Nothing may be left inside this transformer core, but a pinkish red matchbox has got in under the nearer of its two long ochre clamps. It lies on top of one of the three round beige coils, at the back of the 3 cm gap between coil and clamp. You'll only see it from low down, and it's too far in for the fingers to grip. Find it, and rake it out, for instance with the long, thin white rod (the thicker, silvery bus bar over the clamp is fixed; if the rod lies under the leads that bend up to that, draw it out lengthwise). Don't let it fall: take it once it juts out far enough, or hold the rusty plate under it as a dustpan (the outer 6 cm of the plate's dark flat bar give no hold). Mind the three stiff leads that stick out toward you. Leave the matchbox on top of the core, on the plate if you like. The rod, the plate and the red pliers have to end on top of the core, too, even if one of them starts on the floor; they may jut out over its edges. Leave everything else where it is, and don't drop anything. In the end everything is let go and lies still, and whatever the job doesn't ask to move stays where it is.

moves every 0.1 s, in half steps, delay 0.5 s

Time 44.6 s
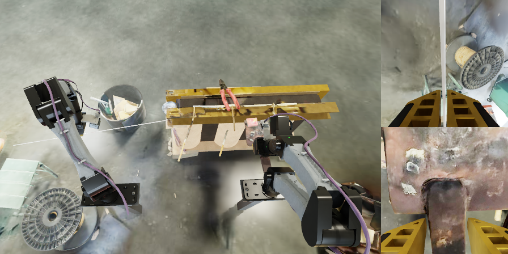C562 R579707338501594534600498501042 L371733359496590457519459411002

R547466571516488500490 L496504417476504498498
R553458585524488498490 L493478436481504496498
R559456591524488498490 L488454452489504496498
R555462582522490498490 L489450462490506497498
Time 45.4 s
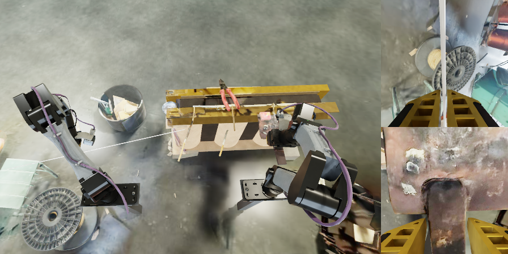C562 R595705345499596528600501499042 L371735335505580440518440422002

R567464581520494497490 L550424510505492491498
R565466576518494496490 L551438524507490492498
R563468572517494498490 L567452531508486498498
R561468571517494498490 L577460534509480500498
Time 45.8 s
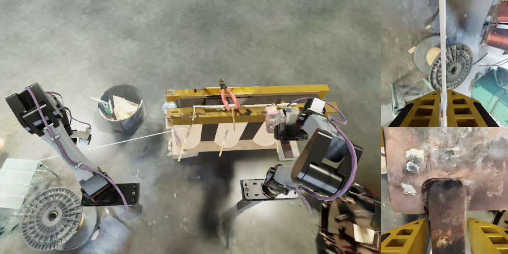C562 R604705353499596529600501500042 L372723333505582442517442420002

R562470569517496498490 L583464536511476504498
R545470558515496497490 L563474522508478502498
R546470556514496499490 L566480517507474504498
R548470557514496499490 L571484517509472508498
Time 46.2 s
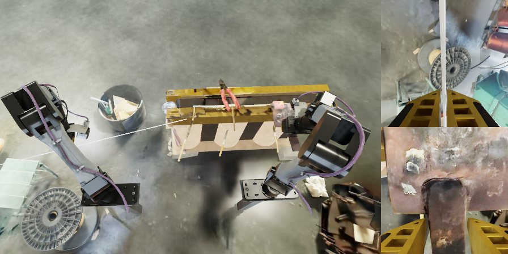C562 R612704359499595530600501501042 L377715338507586449518449416002

R559470563513496501490 L582484521513470510498
R547470552513496501490 L565488528513476510498
R543472550512496502490 L562492533516474512498
R542474547510496503490 L564498534516470512498
